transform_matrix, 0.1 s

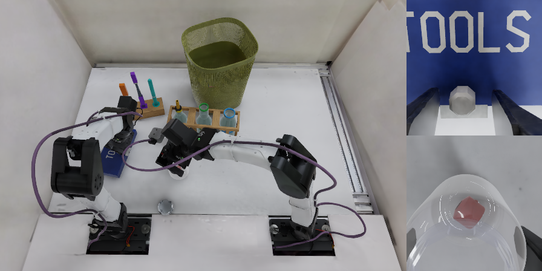R 215 120 88, 19 55 -81, 94 -33 -1, 71. L 290 336 51, 11 49 -87, 98 -21 0, 36. Camera -167 14 940, 50 1 -87, 0 -100 -1
right matrix: 0.278 0.942 0.187 0.215 0.766 -0.334 0.549 0.120 0.580 -0.009 -0.815 0.088; gripper: 0.071
left matrix: 0.185 0.977 0.108 0.290 0.847 -0.214 0.486 0.336 0.498 0.001 -0.867 0.051; gripper: 0.036

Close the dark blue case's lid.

right matrix: 0.279 0.937 0.211 0.226 0.741 -0.350 0.572 0.128 0.610 -0.003 -0.792 0.088; gripper: 0.066
left matrix: 0.185 0.977 0.108 0.291 0.847 -0.214 0.486 0.336 0.498 0.002 -0.867 0.051
